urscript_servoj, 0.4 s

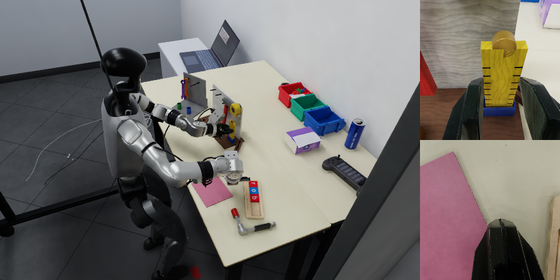R joints -42 -65 31 24 13 15 74, 303 -243 37, 15 44 -88, 95 -32 0, 0. L joints -58 7 -54 20 -63 9 71, 413 -1 80, 93 12 -34, 12 -99 0, 30. Camera -80 -961 913, 30 71 -64, 92 -39 0
servoj([-0.7269, -1.1313, 0.5423, 0.4274, 0.2229, 0.2533, 1.2999]) # right
rq_move(255) # right
servoj([-1.0089, 0.1140, -0.9416, 0.3509, -1.0958, 0.1608, 1.2354]) # left
rq_move(163) # left

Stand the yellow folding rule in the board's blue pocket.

servoj([-0.9722, 0.1013, -0.9656, 0.4159, -1.0650, 0.1045, 1.1706]) # left
rq_move(255) # left
